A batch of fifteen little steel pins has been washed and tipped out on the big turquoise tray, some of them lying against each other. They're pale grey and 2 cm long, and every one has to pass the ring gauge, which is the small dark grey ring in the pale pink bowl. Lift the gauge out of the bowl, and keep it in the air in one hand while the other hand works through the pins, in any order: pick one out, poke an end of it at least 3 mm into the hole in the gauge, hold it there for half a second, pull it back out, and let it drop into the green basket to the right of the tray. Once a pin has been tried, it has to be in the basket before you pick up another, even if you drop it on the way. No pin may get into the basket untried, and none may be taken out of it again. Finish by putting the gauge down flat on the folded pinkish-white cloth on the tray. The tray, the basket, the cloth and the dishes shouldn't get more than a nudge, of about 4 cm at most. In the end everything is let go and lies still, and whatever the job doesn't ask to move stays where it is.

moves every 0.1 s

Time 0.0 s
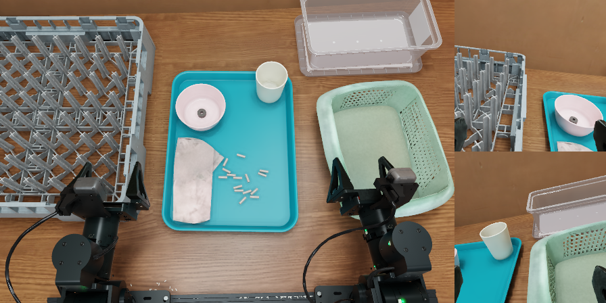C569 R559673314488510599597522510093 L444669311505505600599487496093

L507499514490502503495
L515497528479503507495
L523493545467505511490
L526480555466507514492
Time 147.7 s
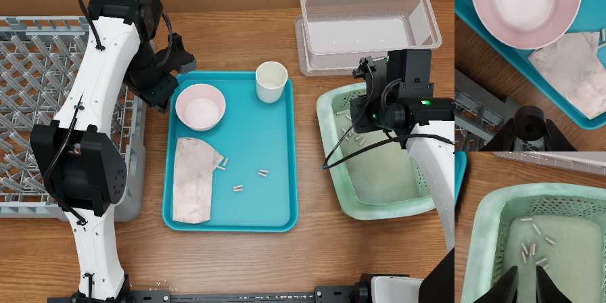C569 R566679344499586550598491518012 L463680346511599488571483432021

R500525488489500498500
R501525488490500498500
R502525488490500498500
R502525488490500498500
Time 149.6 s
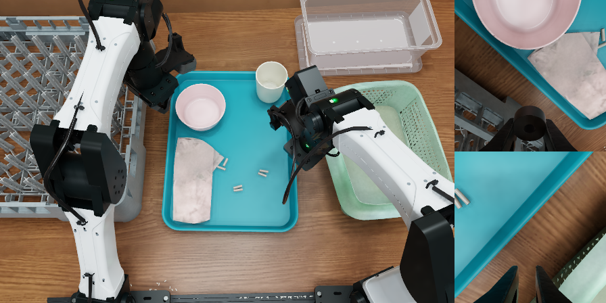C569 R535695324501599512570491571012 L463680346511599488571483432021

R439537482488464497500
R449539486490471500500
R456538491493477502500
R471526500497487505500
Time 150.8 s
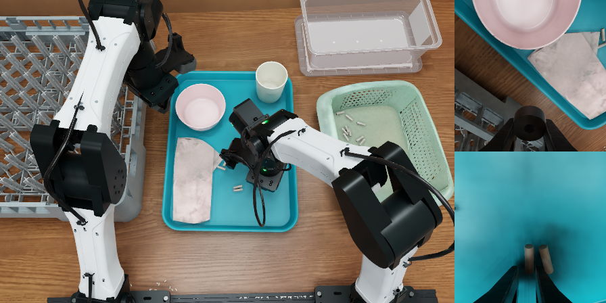C569 R519715318504600500540499592012 L463680346511599488571483432021

R495502500499500503500
R495502500499500503500
R495502500499500503500
R496501499
R498501500
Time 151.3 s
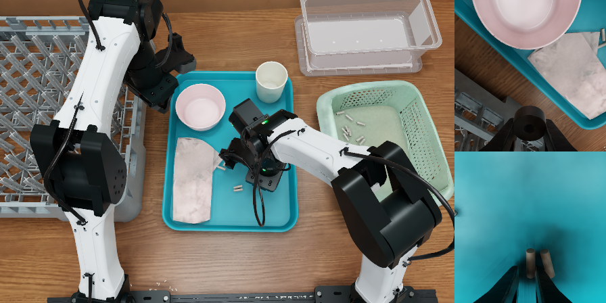C569 R518716318502600500540499592012 L463680346511599488571483432021

R498501500
R498501500
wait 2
R499501500500500501487
R499501500500500501487
hold
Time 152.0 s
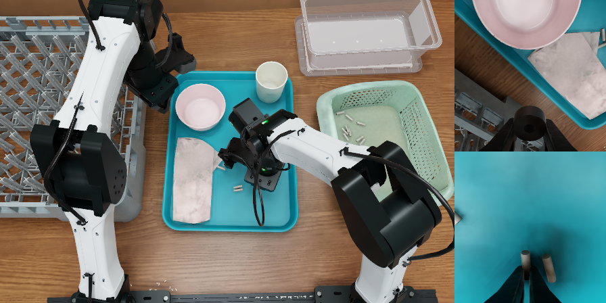C569 R517716318501600500540500592004 L463680346511599488571483432021

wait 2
R500496500501500500496
R500492502502500501496
R498484504504500502496
R497477506507500504496
R494463508509501506496
R492450510511502508496
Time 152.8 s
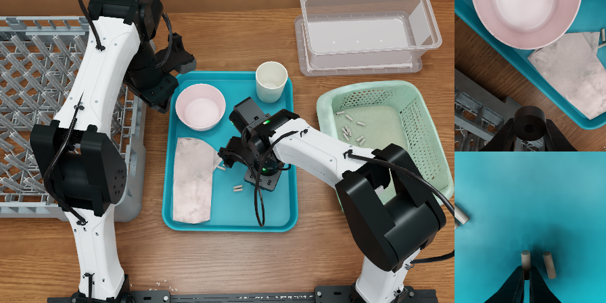C569 R517713318498600501540500592004 L463681346511599488571483432021

R477449518520506519496
R463453526528510529496
R458461523529513535496
R461469515525514536496
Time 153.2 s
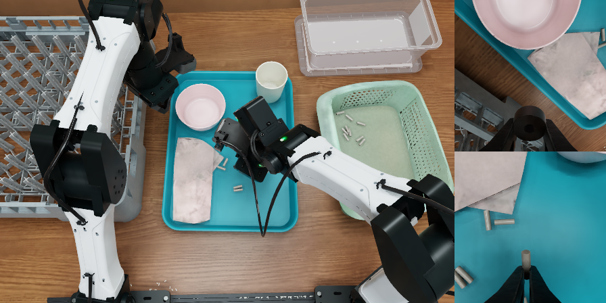C569 R504702328466588534548485586004 L463681346511599488571483432021

R463474513521513537496
R464475513519513539496
R464475514518511540496
R463480514516510540496
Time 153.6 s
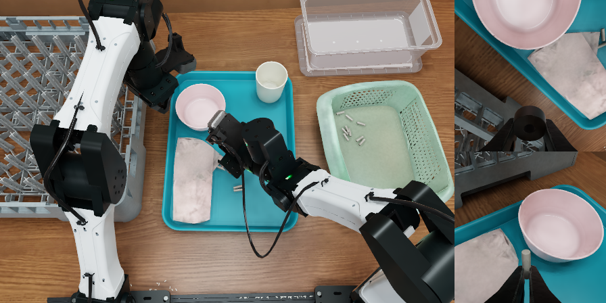C569 R490693335439552559561484578004 L463681346511599488571483432021

R459496516510507534496
R455505520506506530496
R453504526501506519496
R451494533500506512496
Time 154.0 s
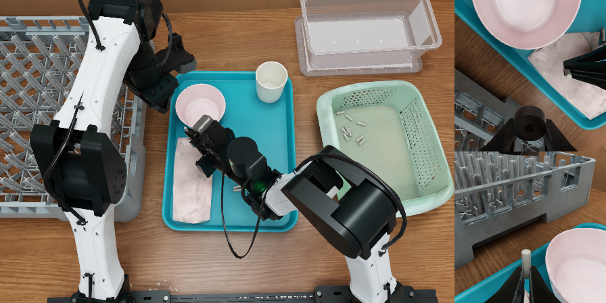C569 R472697340426523563565497576004 L463681346511599488571483432021

R463475528501507509496
R476470520502507507496
R490475512501507505496
R495479511501506504496
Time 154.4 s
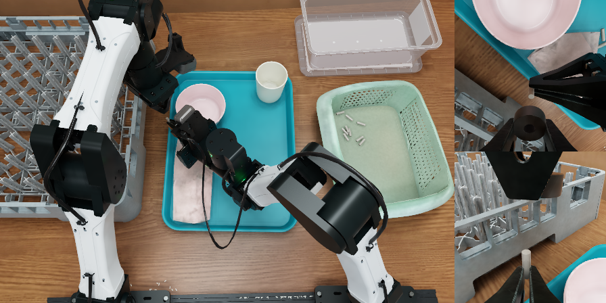C569 R465695343426521564565499576004 L463681346511599488571483432021

R498481510501506504496
R498479511502506505496
R498479511502506505496
R498479510502505505496
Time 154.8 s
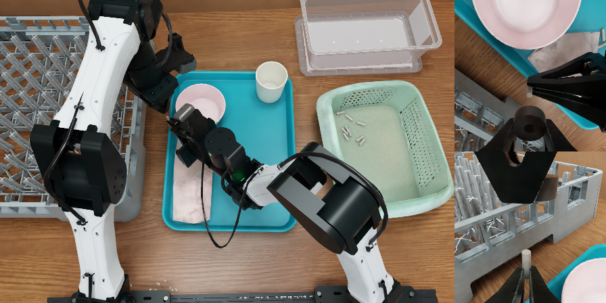C569 R464694344427520566567499574004 L463681346511599488571483432021

R499482508502504504496
R499487504501503502496
R499489502
R499489501
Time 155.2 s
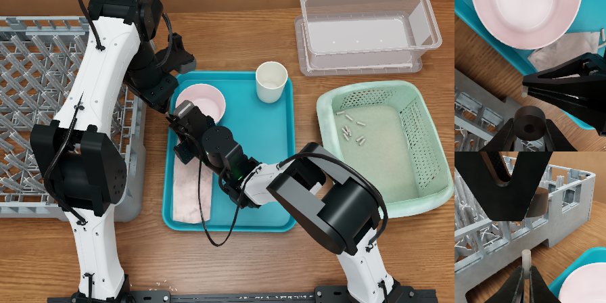C569 R464693346429520568569500572004 L463681346511599488571483432021

R500489501
R500490501
R500494500
R500498500
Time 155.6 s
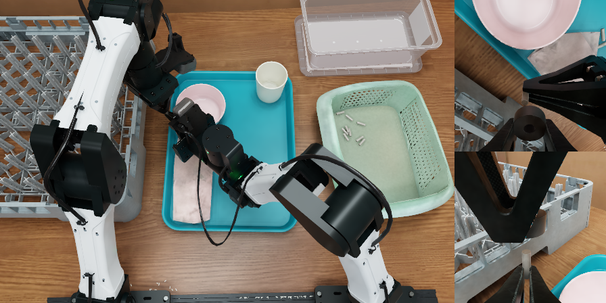C569 R464690346429518568569500572004 L463681346511599488571483432021

hold
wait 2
R502499500
R503497500
R503494500501500499496
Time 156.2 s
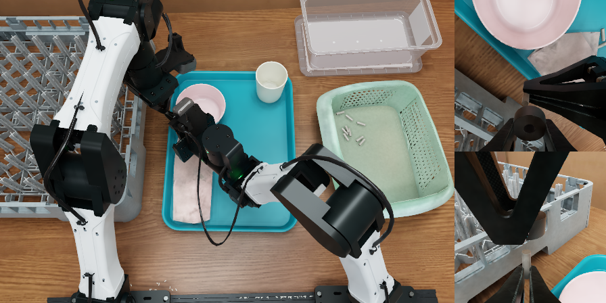C569 R464689346429518568569500572004 L463681346511599488571483432021

R502493500
R502494500
R502494500502500500496
R502493500
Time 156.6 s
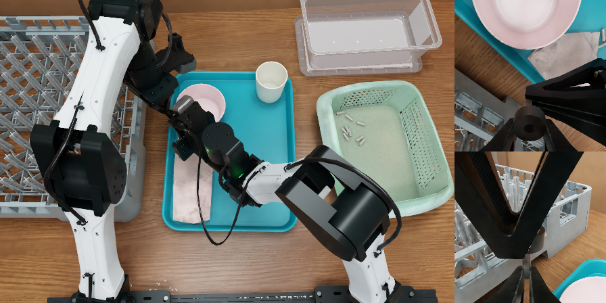C569 R464687346429518568569500572004 L463681346511599488571483432021

R502493500
R500491500503500501496
R499491499503499501496
R500494500
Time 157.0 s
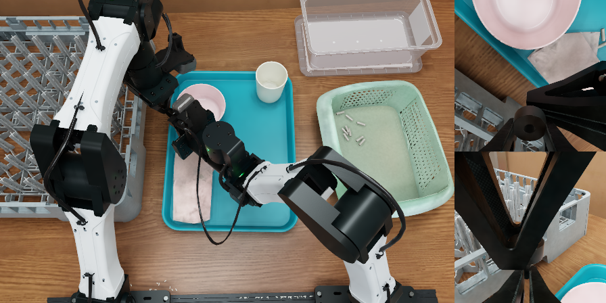C569 R464685346429516568569500572004 L463681346511599488571483432021

R500495500
R500496500
R500497500
R500497500
R500497500
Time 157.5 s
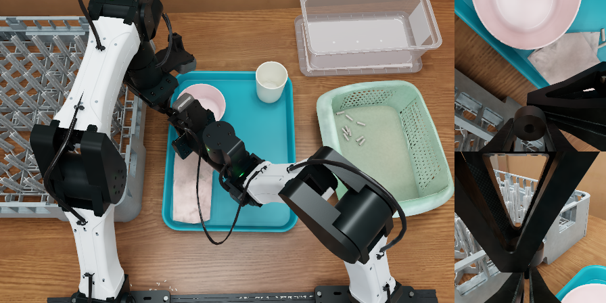C569 R464684346429515569569500572004 L463681346511599488571483432021

R500497500
hold
hold
hold
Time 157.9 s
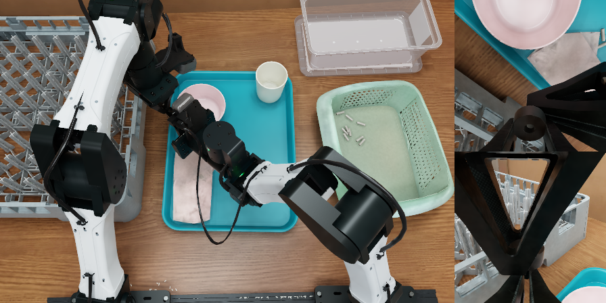C569 R464684346429515569569499572004 L463681346511599488571483432021

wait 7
R500503499499500499496
R501507499497500498496
R502512499496500496496
R502517498495500494496
R502522497494500493496
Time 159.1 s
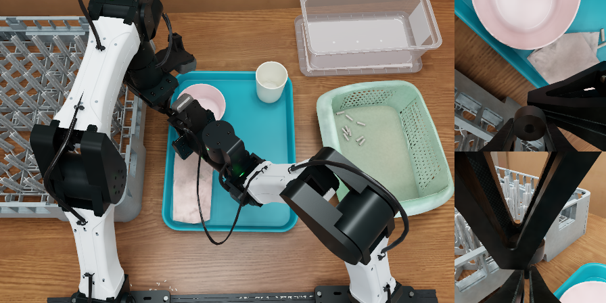C569 R465686346429519568569499572004 L463680346512599488571483432021

R503523497493500493496
R526516498489503491496
R548509498486505490496
R571499499484508490496
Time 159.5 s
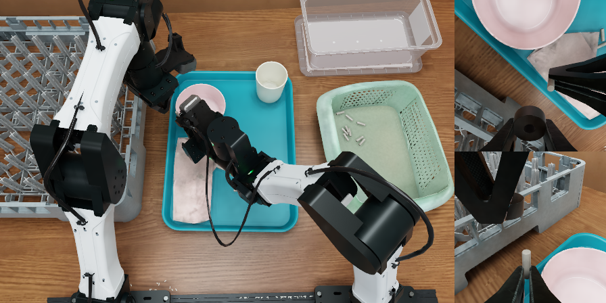C569 R474688344434534567571499570004 L463680346512599488571483432021

R582499500483510490496
R585504497481511489496
R584507494480511488496
R582506494481511488496
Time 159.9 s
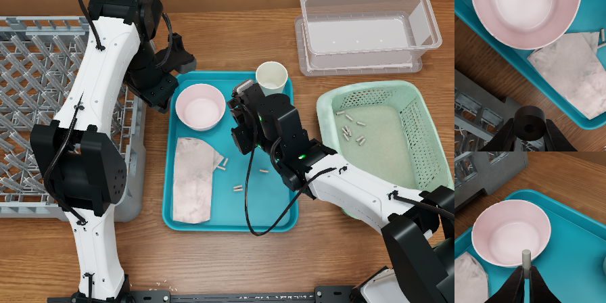C569 R504685345451556567582502558004 L463680346512599488571483432021

R582504494482511488496
R580501496484511488496
R578495500486511488496
R577489503489511488496
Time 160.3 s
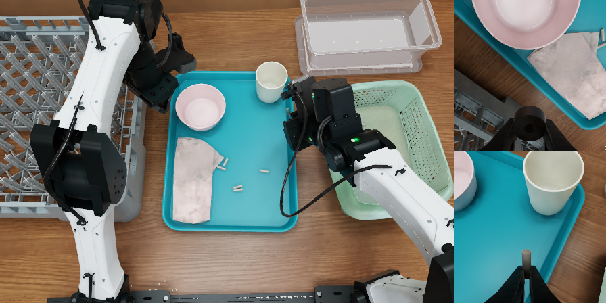C569 R533685342471575559590501543004 L463680346512599488571483432021

R579489503490512487496
R580491502490512486496
R582492502490513484496
R575494502491512484496
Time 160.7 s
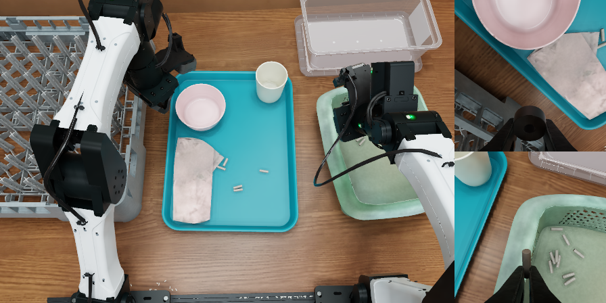C569 R560679342491583554596493528004 L463680346512599488571483432021

R567498502491511485496
R528519497488502489517
R495537491485494493517
R486536490486493497512
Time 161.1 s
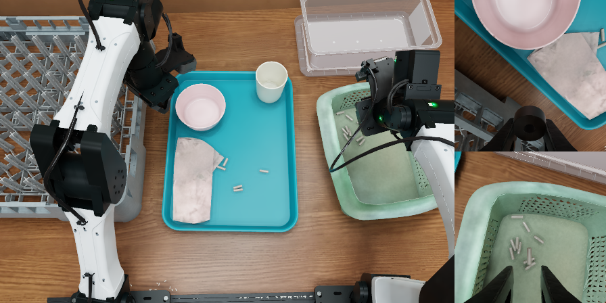C569 R568679343501586551595484525020 L463681346512599488571483432021

R490530490488496498500
R498526491490499499500
R499525491490499499500
R499525491490499499500
